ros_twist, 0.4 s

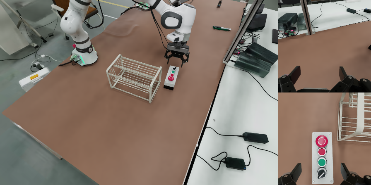R 681 -396 143, 4 -25 -97, -99 -17 0, 88. L 595 40 191, 72 -28 -64, -36 -93 0, 88. Camera 855 -1143 844, -31 50 -81, 87 50 -2

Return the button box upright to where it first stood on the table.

finished: true
